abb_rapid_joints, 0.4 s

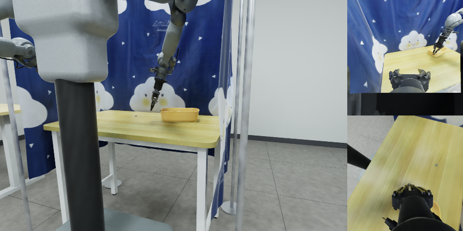R joints 35 72 -111 70 53 -1 -46, 510 -44 79, -11 28 -95, 92 40 1, 12. L joints 117 -69 -72 -137 -23 34 32, 293 324 225, 77 -23 -59, -29 -96 0, 89. Camera -587 -595 265, 92 34 -18, 35 -94 -1
T_ROB_R: MoveAbsJ [34.9,72.4,-110.7,70.0,52.6,-1.2,-45.9], vmax, fine, tool0;
T_ROB_R: g_MoveTo 12.5;
T_ROB_L: MoveAbsJ [116.9,-68.7,-71.8,-136.9,-23.1,33.7,32.1], vmax, fine, tool0;
T_ROB_L: g_MoveTo 89.4;

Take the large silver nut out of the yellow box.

T_ROB_R: MoveAbsJ [30.2,73.1,-107.2,70.9,53.7,-5.5,-42.2], vmax, fine, tool0;
T_ROB_R: g_MoveTo 0.0;
